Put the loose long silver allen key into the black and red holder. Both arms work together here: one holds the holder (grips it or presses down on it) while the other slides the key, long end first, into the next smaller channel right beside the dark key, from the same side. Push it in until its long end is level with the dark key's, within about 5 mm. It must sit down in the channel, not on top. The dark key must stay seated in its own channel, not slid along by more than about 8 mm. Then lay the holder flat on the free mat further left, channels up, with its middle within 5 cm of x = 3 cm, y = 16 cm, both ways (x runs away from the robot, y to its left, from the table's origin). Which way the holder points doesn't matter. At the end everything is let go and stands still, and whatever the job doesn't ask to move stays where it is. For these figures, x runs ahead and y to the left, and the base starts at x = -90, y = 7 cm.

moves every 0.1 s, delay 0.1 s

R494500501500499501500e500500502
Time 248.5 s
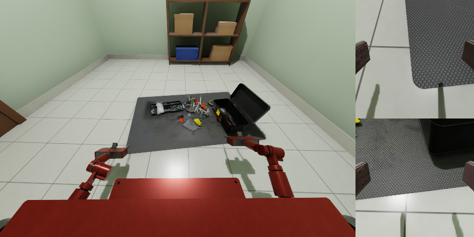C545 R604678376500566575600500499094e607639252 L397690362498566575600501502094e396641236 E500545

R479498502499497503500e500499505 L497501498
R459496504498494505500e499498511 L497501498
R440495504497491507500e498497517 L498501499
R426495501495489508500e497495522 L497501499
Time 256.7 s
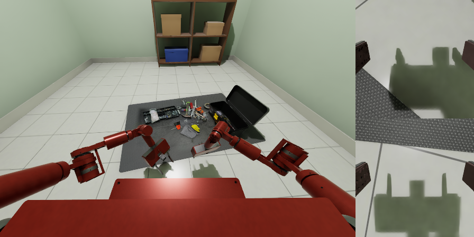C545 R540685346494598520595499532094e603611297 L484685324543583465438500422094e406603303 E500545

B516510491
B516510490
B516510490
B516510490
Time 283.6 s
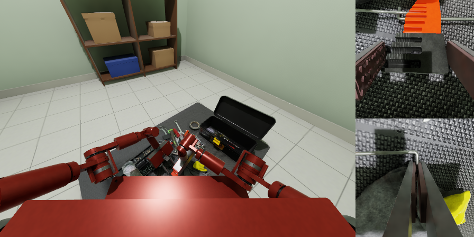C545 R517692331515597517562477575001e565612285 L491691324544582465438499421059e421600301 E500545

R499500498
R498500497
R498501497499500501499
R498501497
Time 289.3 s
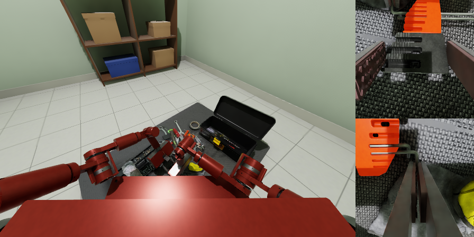C545 R508692319507600507564490577001e563613282 L492690324544582464438499422059e421601301 E500545

R496500497e502500503
R497500496499500501499
R497501496
R497501497499500501499
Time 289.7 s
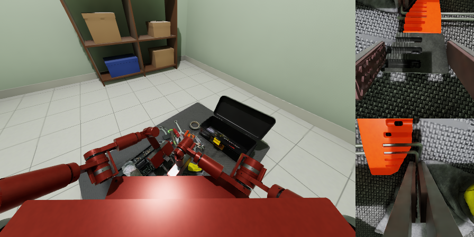C545 R507692316506600505564493576001e562613282 L492690323544582464438499422059e421601301 E500545

R497500497
R497500497499500501499
R498500498
hold
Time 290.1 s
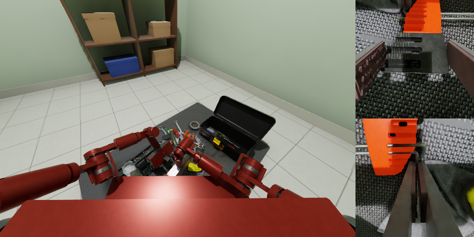C545 R506692316505600504564494576001e562613282 L492690323544582464438499422059e421601301 E500545

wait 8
R501501500500500500514
R502501501500500500508
hold
R500500499
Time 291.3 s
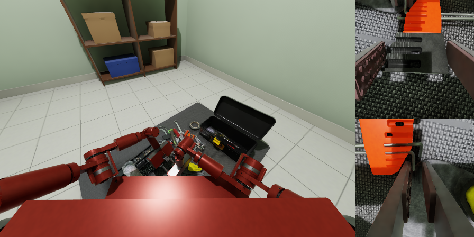C545 R506692316505600504564494576009e563613282 L492690323544582464438499422059e421601301 E500545

R501499499 L498501501
R501498500 L497501502
L494501504
L491501504
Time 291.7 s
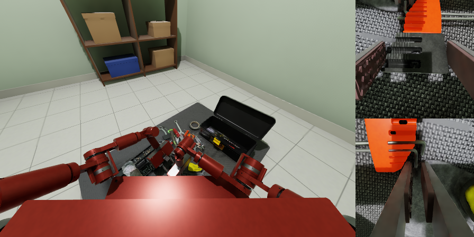C545 R506691316504600504564494577008e563614282 L491690324545582464438499422059e420601301 E500545

L490501501
L487502498
L484503492
L483503486
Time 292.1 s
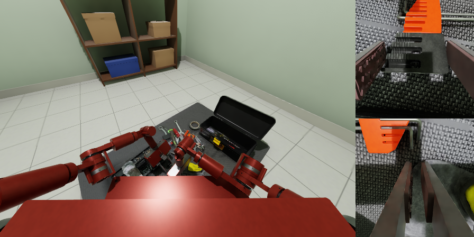C545 R506691316504600504564494577008e563614282 L486690325545582465439500421059e416603300 E500545

L482503482
L480504479e473524479
L481506482e481522479
L484508487
